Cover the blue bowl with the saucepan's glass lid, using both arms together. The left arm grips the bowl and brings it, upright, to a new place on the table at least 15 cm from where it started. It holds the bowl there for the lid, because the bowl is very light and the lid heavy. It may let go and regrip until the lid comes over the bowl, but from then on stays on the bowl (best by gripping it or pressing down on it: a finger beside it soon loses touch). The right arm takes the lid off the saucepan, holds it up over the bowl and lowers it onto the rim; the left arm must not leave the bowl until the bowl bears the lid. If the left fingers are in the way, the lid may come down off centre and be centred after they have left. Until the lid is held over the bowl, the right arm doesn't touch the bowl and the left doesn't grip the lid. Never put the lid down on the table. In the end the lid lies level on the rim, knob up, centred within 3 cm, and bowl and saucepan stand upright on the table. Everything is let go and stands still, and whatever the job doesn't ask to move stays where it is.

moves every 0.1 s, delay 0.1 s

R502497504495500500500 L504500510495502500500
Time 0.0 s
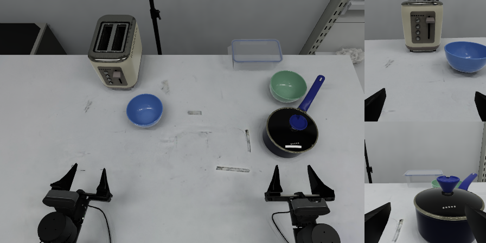C563 R575661296499496600600502501088 L430669297510513599600498490088

R504494509491500500500 L507501519490503500500
R507487515486499500500 L512494533486506501489
R508485518482499499500 L515491542483507501489
R509486520480499499500 L518494547481509500486
R509490520479499499500 L517498546479509501491
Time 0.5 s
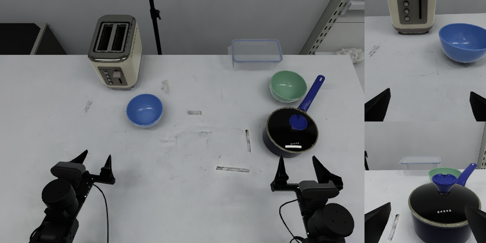C563 R578656303499521598600501500088 L436670312518541590598495483075

R509493519478499500500 L517502544477509501488
R509494518478499500500 L517504542476508501492
R509497518477499499500 L517506541475508501489
R509499518477499499500 L517506540474509502492
R510501517478499499500 L517507539473509502489
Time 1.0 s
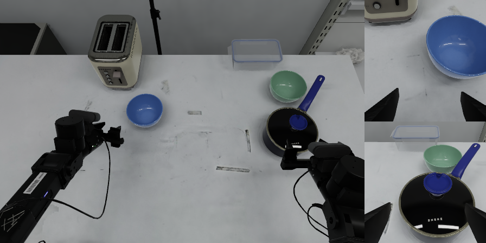C563 R583652313498554584600501501088 L444669335527570566596488473058

R511503517477499499500 L517508537473509501492
R509503514480500499500 L514509529476508501491
R508503511483500499500 L511508522479507501494
R506503506488500500500 L508507513485505501495
R504502504492500500500 L506506507489504501500
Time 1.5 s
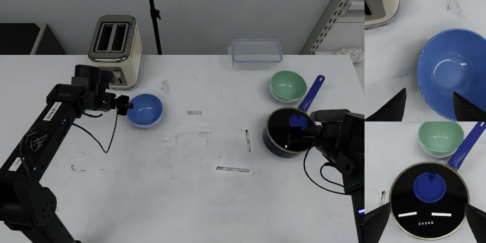C563 R586652320498575566600500502088 L449670352532587538593480468045

R502501501496500500500 L503505501493502500500
L502504499496501500500
L500504498
L500504500
R502500501 L500504500
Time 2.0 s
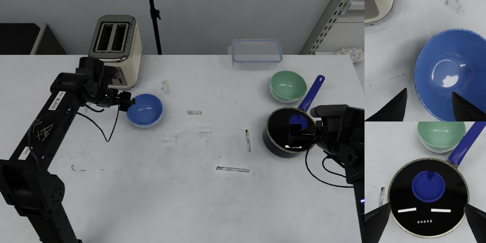C563 R586653320498578563600501503088 L450670352532589533592479468044

L500504500
L500503499
hold
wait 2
R501510511500500500494 L500512506
R502520521500500500494 L500522512
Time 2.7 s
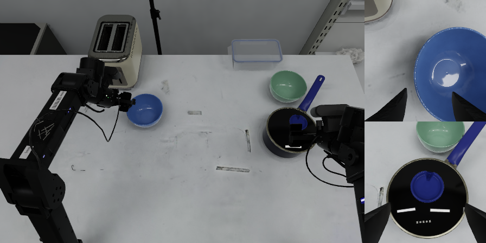C563 R587653321498578563600500502087 L450672352532589532592479468044

R502526527500500500495 L500527514500500500494
R502526528 L500524513501500500494
R501515518 L501513508
R500510511501501500493 L502509505501500500493
R499508509501500500493 L503508504501500500493
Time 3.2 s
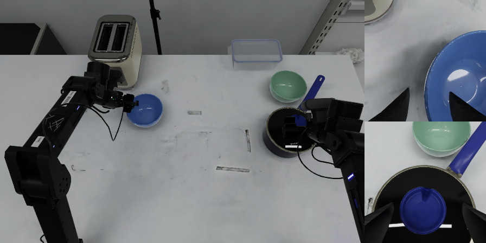C563 R588663331499578563600500502079 L450681357532589532592479468037

R499510507500500500490 L503509503500500500489
R499508505500500500493 L503507502500500500492
R499504503500500500460 L502503501500500500469
R499502501500500501460 L501502501500500500473
R500502500500501500460 L501502500500499500486
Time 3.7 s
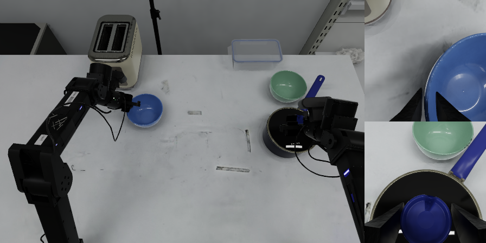C563 R587666334498578563600500504052 L451684357532589532592478467005

R501502499500501500460
R501502499500501500460
R501502499500501500460
R501496499 L499496500
R501489499 L499491500
